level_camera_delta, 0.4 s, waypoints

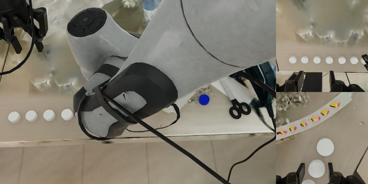R -119 683 311, 0 100 0, 40 -1 -92, 46. L -308 500 398, 0 96 -26, 100 0 1, 50. Camera 700, -9 88 47, 99 10 0

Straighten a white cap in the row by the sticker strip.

R520440500499490500501 L500501500500500500501
